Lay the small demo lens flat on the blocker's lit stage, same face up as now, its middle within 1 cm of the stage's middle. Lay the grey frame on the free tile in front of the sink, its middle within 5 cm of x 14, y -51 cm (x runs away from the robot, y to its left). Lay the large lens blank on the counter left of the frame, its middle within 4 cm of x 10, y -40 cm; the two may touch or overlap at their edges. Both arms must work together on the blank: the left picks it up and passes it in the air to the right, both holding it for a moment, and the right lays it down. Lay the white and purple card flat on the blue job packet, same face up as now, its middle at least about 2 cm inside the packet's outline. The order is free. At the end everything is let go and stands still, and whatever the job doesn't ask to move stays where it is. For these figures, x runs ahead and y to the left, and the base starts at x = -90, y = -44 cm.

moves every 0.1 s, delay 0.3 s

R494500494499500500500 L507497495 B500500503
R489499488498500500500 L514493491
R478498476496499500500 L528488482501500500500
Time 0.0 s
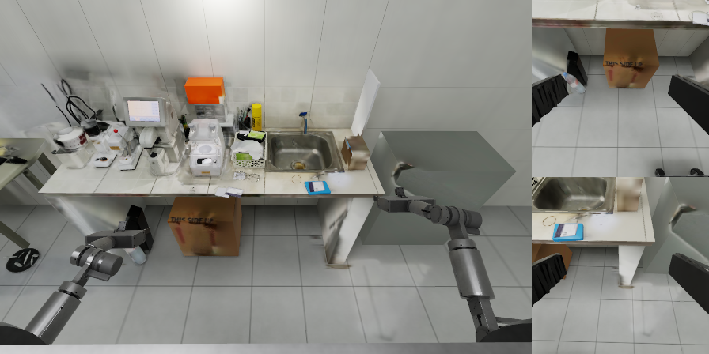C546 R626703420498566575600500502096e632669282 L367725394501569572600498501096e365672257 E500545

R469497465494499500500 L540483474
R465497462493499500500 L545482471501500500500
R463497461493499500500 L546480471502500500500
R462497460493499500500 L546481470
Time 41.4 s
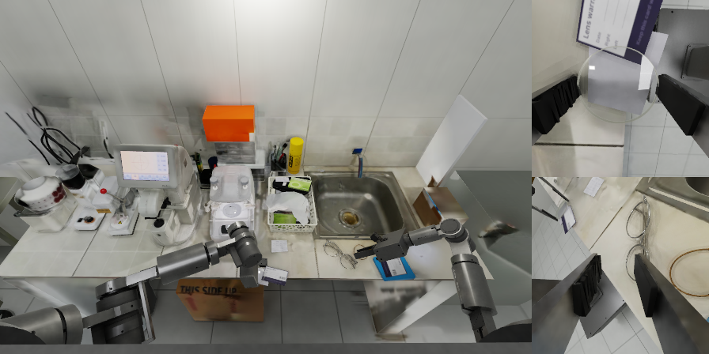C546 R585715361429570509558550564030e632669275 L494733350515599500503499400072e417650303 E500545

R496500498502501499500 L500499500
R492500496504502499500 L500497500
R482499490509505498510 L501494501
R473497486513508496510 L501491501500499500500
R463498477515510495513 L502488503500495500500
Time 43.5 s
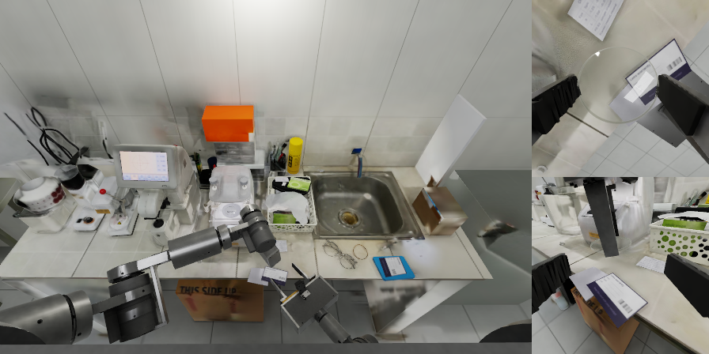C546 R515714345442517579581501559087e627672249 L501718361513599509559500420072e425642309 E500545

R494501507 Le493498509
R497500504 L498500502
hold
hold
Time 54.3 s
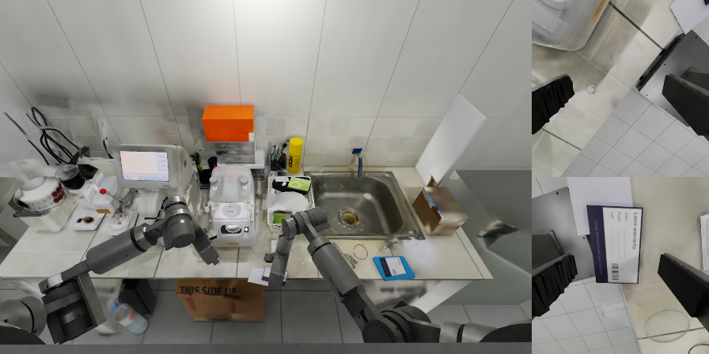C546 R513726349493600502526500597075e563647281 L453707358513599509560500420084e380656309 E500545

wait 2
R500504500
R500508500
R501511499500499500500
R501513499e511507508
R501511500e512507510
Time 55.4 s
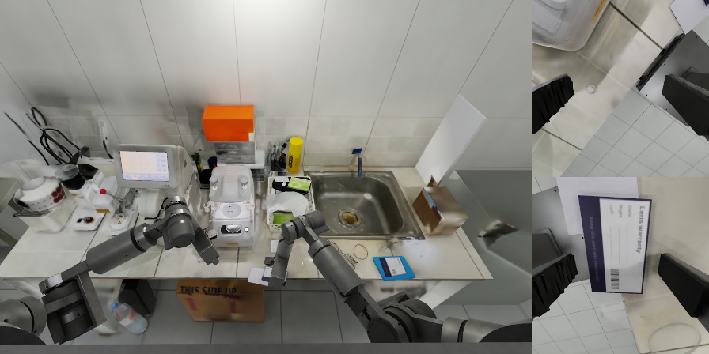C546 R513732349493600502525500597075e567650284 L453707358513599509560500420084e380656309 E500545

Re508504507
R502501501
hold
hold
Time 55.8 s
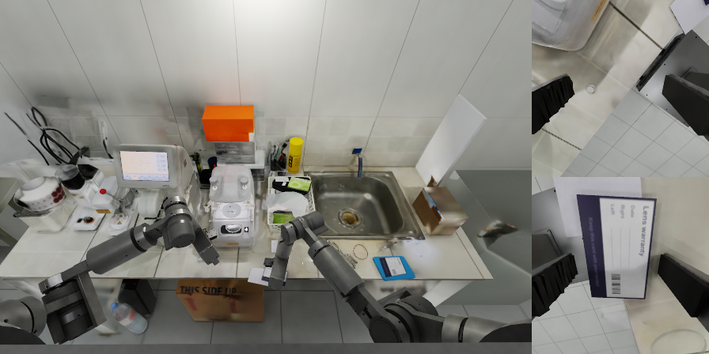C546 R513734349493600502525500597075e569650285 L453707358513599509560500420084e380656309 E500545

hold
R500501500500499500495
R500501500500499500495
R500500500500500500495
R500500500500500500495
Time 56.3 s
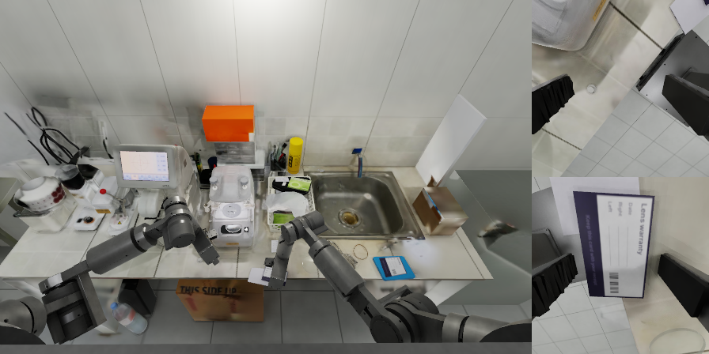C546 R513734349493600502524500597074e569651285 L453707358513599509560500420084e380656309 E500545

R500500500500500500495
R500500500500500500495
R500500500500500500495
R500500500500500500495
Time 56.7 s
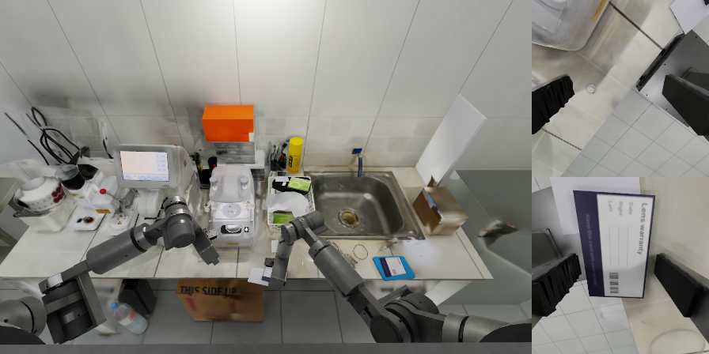C546 R513734349493600502524500597067e569651286 L453707358513599509560500420084e380656309 E500545

R500500500500500500495
R500500500500500500495
R500501500500500500495
R500501500500500500495
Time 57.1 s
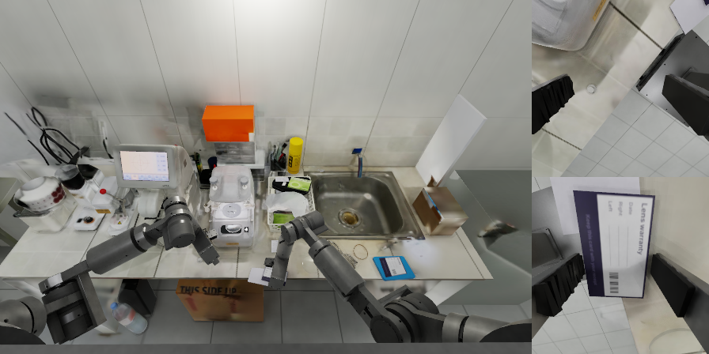C546 R513734349493600502524500597061e569651286 L453707358513599509560500420084e380656309 E500545

R500500500500500500495
R500500500500500500495
R500500500500500500495
R500500500500500500495
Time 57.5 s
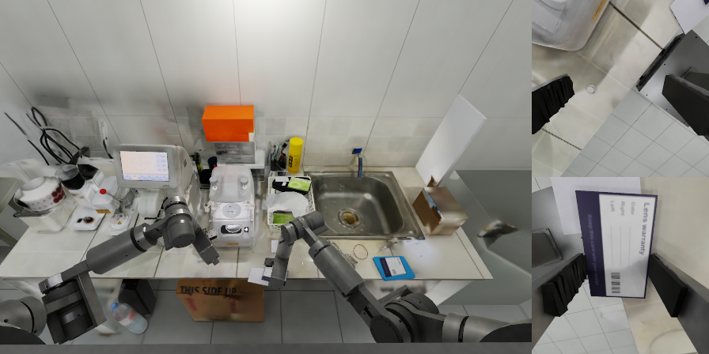C546 R513734349493600502524500597055e569651286 L453707358513599509560500420084e380656309 E500545

R500500500500500500508
hold
hold
hold
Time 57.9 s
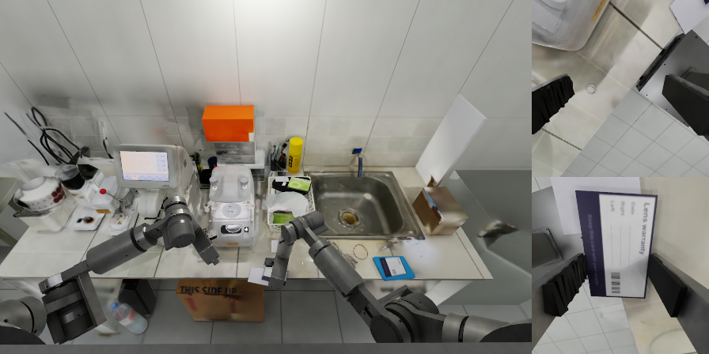C546 R513734349493600502524500597055e569651286 L453707358513599509560500420084e380656309 E500545

R500498500
R500496500
R502492501
R504488502
R512485505e511507504
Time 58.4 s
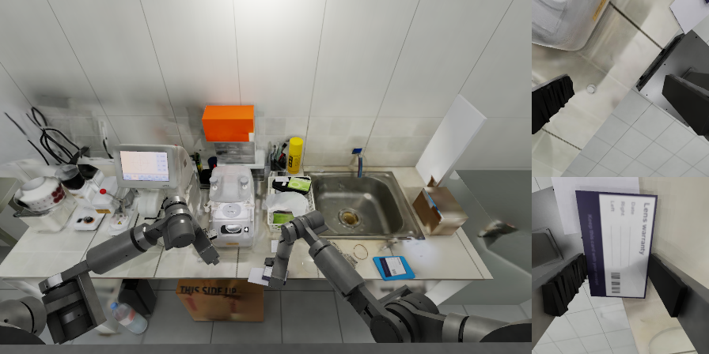C546 R513733349493600502524500597055e570651286 L453707358513599509560500420084e380656309 E500545

R520482507e516510506
R531484510
R537485510500499500500
R542490507500497500500
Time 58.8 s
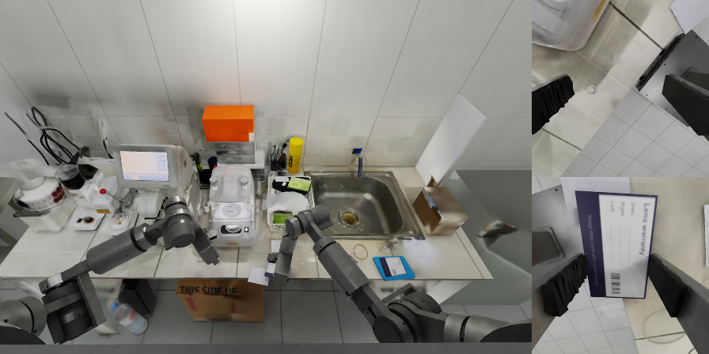C546 R517727350493600501524500597055e572653286 L453707358513599509560500420084e380656309 E500545

R546494506500496500500
R550498504500496500500
R552500503500495499500
R552500502500495499500e539514500
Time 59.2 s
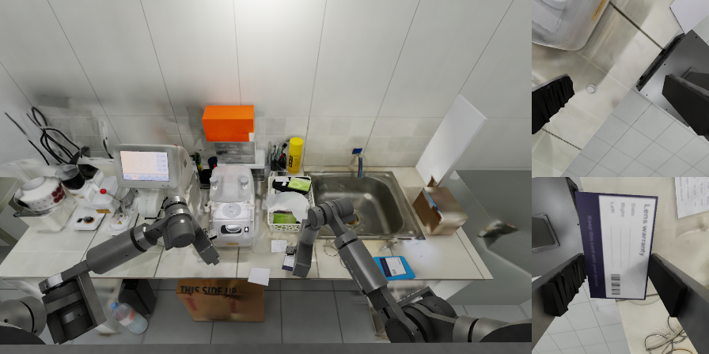C546 R534721354493600501521500598055e582658286 L453707358513599509560500420084e380656309 E500545

R553500502500495500500e541513500
R554501502500495500500
R553500502500495500500
R552500502500495499500
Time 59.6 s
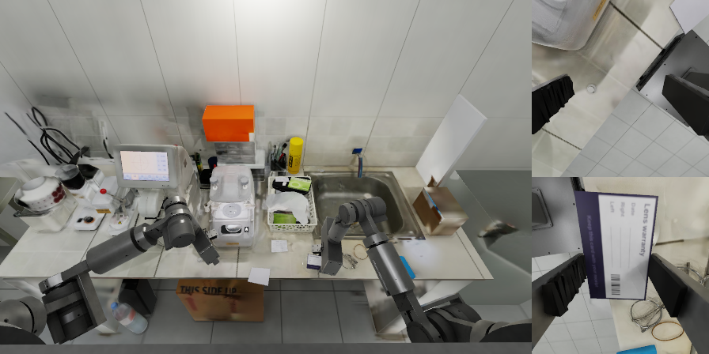C546 R556720355493600500513501599055e597664285 L453707358513599509560500420084e380656309 E500545

R553500503500496499500
R553499502500495500500
R553499502500495500500
R553500502500495499500
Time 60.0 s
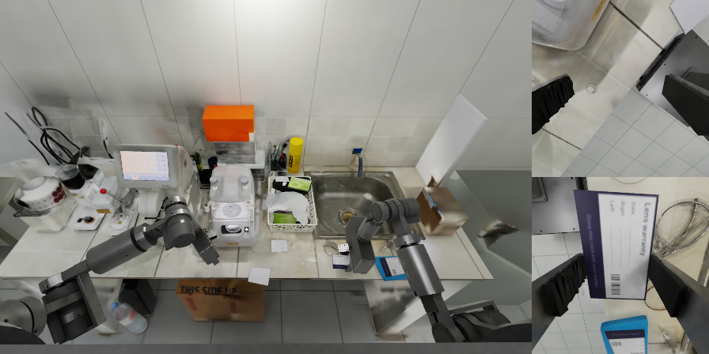C546 R579720356493600500504501600055e613667285 L453707358513599509560500420084e380656309 E500545

R552500502500495499500
R548503502500496500500
R544505502500497500500e536497497
R537509502e530497496
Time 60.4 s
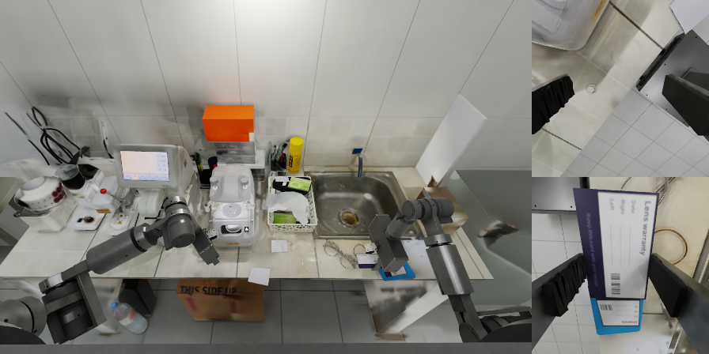C546 R601719357493600499496501600055e629668284 L453707358513599509560500420084e380656309 E500545

R531513502
R524514501
R518514500
R511512500
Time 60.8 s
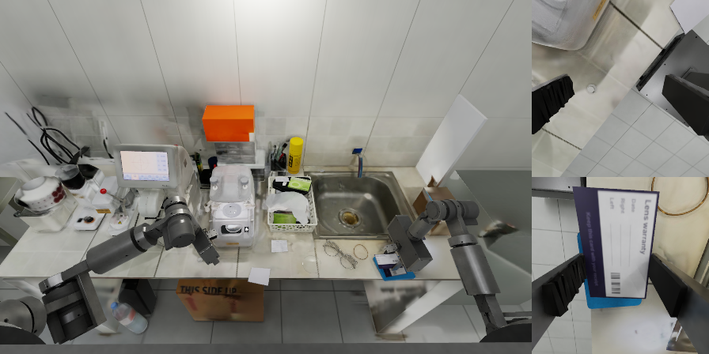C546 R619722358493600499492501600055e642667283 L453707358513599509560500420084e380656309 E500545

R506510500
R503507500
R501505500
R500504500
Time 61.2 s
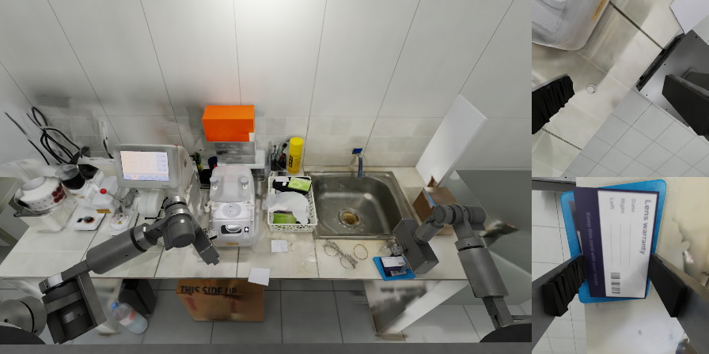C546 R626728358493600499492501600055e646666282 L453707358513599509560500420084e380656309 E500545

R500502500
hold
hold
hold
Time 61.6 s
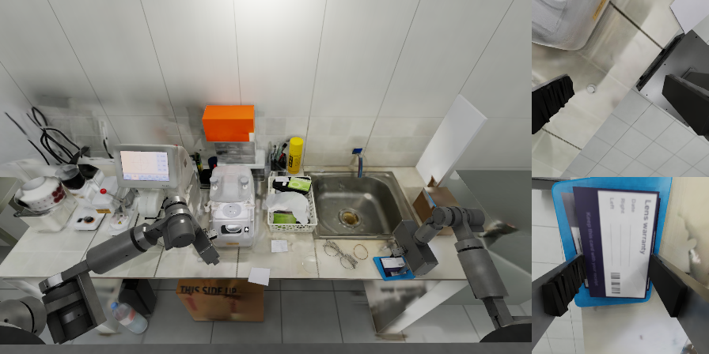C546 R626730358493600499492501600055e646666281 L453707358513599509560500420084e380656309 E500545

hold
R500500500500499500514
R500500500500499500512
hold
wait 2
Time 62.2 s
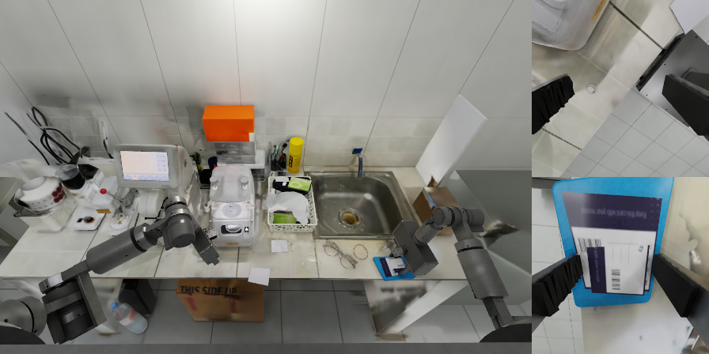C546 R626730358493600499492501600066e646666281 L453707358513599509560500420084e380656309 E500545

hold
R500497500
R500493500
R500486499
R500480498
R500474492
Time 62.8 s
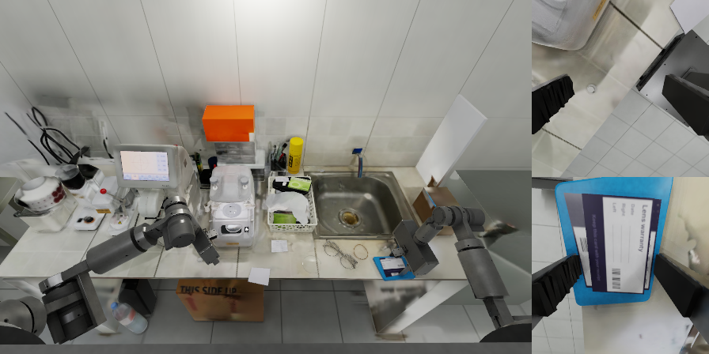C546 R626729358493600498491501600067e646666281 L453707358513599509560500420084e380656309 E500545

R500471487
R501472484
R501472481
R500480486
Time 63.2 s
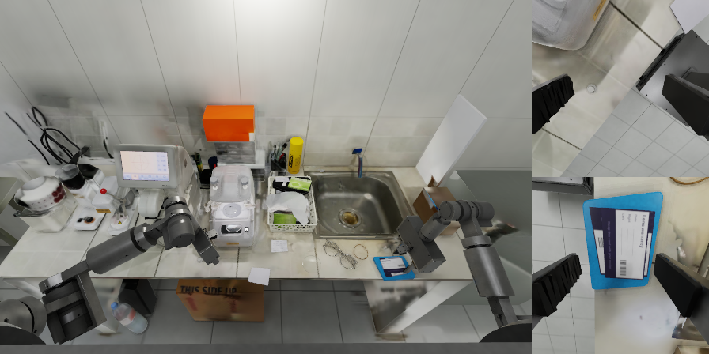C546 R626719355493600498491501600067e647666281 L453707358513599509560500420084e380656309 E500545

R500488492
R500494496
hold
hold
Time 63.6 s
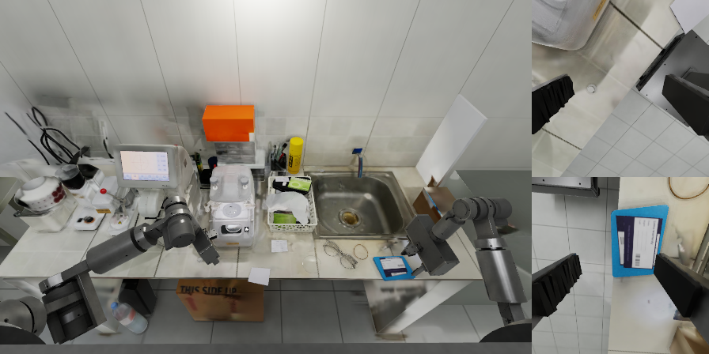C546 R626708349493600498491501600067e649666279 L453707358513599509560500420084e380656309 E500545

hold
hold
hold
hold
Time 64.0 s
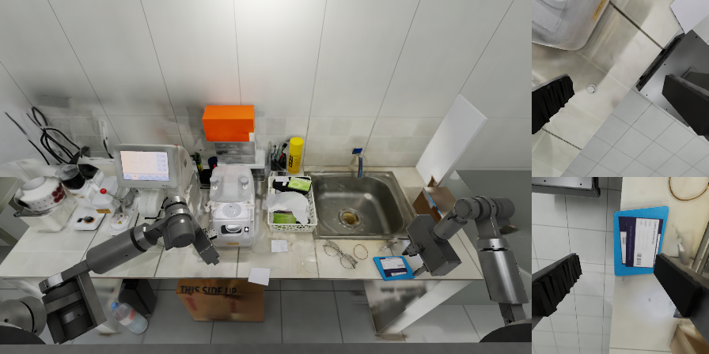C546 R626707348493600499491501600067e650666279 L453707358513599509560500420084e380656309 E500545

hold
hold
hold
hold
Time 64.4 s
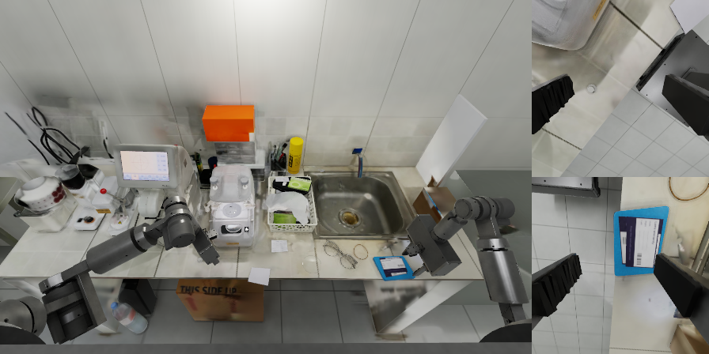C546 R626707348493600499491501600067e650666279 L453707358513599509560500420084e380656309 E500545

hold
hold
hold
hold
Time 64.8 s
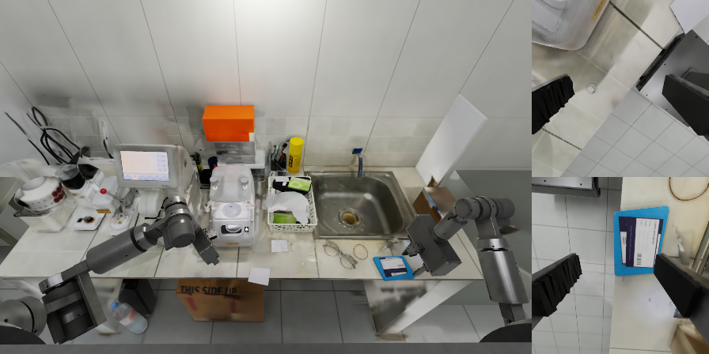C546 R626707348493600499491501600067e650666279 L453707358513599509560500420084e380656309 E500545

done
